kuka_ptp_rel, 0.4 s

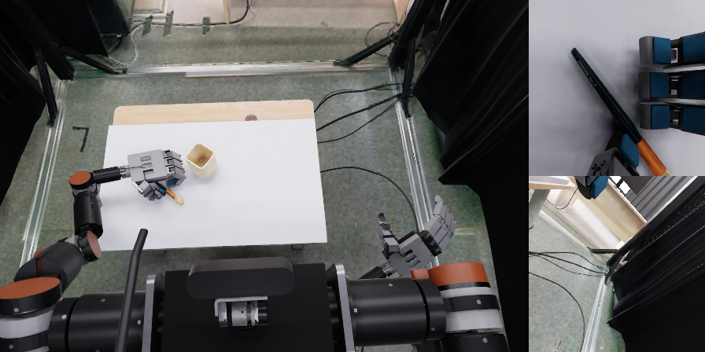R joints 86 -84 30 68 -98 -128 -31, 287 -478 139, 78 0 -63, -3 100 -3, 142, tips -102 -34 150, -164 -200 127, -135 -219 125, -105 -237 123. L joints -117 -78 -108 36 -80 -94 -62, 471 295 24, -1 5 -100, 70 -72 -4, 12, tips -99 73 131, -87 95 122, -59 107 117, -32 120 108. Camera -31 -31 1306, 38 -2 -92, -5 -100 0

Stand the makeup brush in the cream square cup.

L: PTP_REL {A1 0.28, A2 0.06, A3 -0.09, A4 0.17, A5 -0.21, A6 -0.12, A7 0.56}
L: GRIP(0.0)
L: SET_thumb({thumb_x 0.1, thumb_y 1.6, thumb_z -1.2})
L: SET_index({index_x 2.9, index_y -4.7, index_z -4.5})
L: SET_middle({middle_x 11.7, middle_y -21.8, middle_z -31.6})
L: SET_ring({ring_x 8.5, ring_y -17.9, ring_z -32.2})
